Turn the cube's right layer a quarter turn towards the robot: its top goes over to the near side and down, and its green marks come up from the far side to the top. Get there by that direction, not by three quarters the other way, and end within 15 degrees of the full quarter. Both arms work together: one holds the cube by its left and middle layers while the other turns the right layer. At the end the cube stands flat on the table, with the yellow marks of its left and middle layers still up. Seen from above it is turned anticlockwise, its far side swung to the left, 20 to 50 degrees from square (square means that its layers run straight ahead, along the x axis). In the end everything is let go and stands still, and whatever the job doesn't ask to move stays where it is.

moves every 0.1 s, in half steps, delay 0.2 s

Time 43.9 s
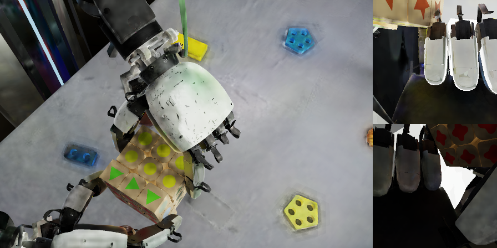C567 R480655284555511583417502555089 L489647297455557432583500444089

R473454450487488526500 L505508497500488500490
R485436454486488530500 L504518491502478500490
R491428455484488527500 L499526485502470500490
R495442464488492520500 L493534482502466500490
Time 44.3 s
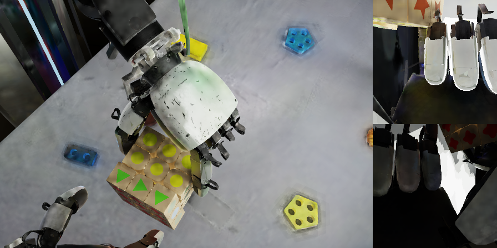C567 R474649277544523587412490547089 L492648297462558428588499453089

R498458469489498512500 L492536480502464500490
R500476478493502507500 L491544484502468500490
R502492490 L491544486502474500490
R501496496 L489534492502484500490
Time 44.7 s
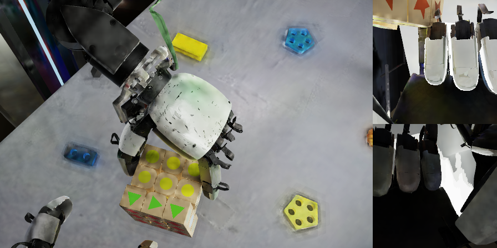C567 R473640272537533587412484544089 L493653294480557420597499475089

L491530496502494500490
L495528497
L496528499
L498524502500498500490
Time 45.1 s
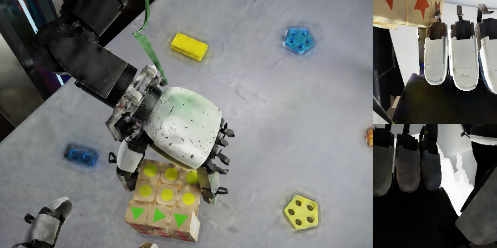C567 R473640273537533587412483544089 L492659293486558420598500482089

L496520499
L494518499
L496518499
L496518499
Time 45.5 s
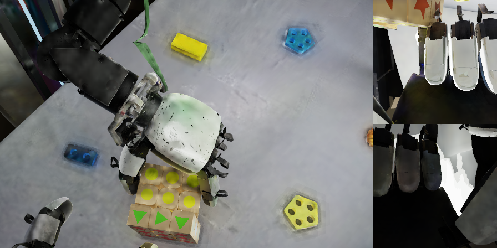C567 R473640273537533587412483544089 L493662293487558419599499484089

L496514501
L493510503
L493506503
L493506503
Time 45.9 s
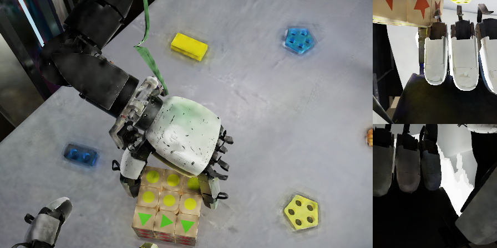C567 R473640273537533587412483544089 L493664292487557419599499484089

L493508503
L495508503
L496506501
L495506503
L495506503
L497504504
L498504502
L498504502
L498504502
hold
L498500500502500502514
L498500500500500502509
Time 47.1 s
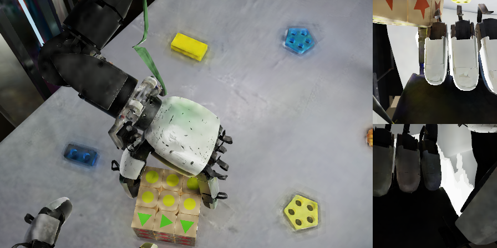C567 R473640273537533587412483544089 L493664292488557419599498484089

L500502500500500500507
hold
hold
hold
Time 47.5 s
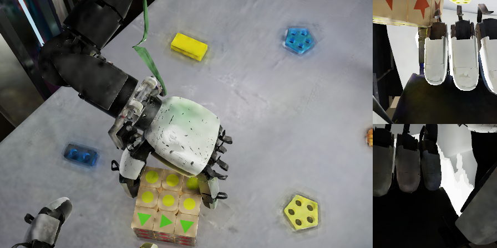C567 R473640273537533587412483544089 L493664292488557419599499484089

L500492500
L500486500
L502468500
L504450499
L506434501498502500500
L509428508498504500500
L516422524498510500500
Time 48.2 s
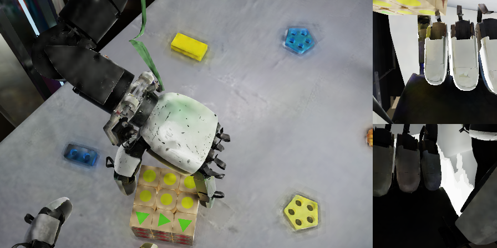C567 R473640273537533587412483544089 L491657292485557420598500481089

L520416535498516500500
L520432535498514500500
L521450527498510500500
L515474515
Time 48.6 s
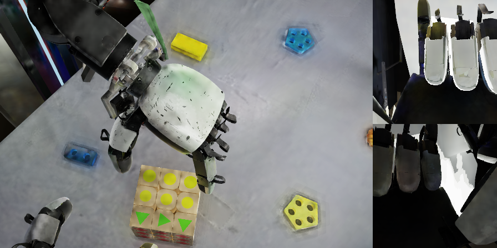C567 R473640273537533587412483544089 L492643296477557421596500472089

L510490510
L509498506
L507500504
L507500504
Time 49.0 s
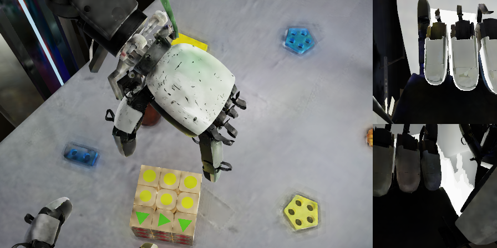C567 R473640273537533587412483544089 L493640298475557422595500469089

L507500504
L505500503
hold
hold
hold
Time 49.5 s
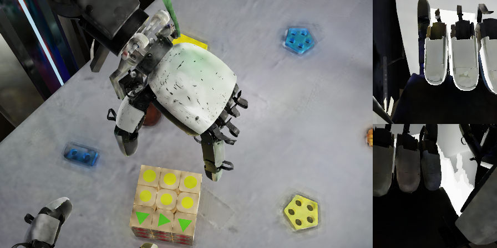C567 R473640272537533587412483544089 L494640298475557422595500470089

hold
hold
hold
hold
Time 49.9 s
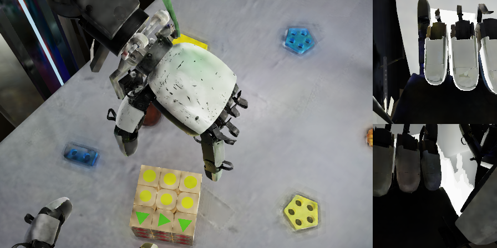C567 R473640272537533587412483544089 L493640298475557422595500470089

hold
hold
hold
hold
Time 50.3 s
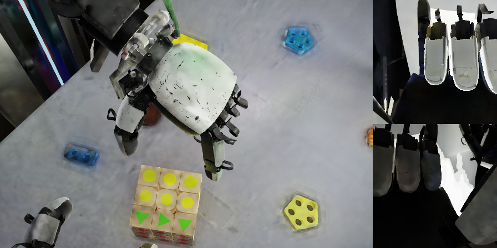C567 R473640272537533587412483544089 L493640298475557422595500470089

hold
hold
hold
hold
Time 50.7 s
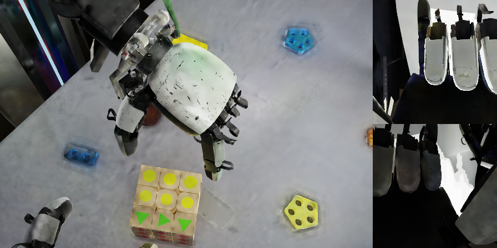C567 R473640272537533587412483544090 L494640298475557422595500470089

done
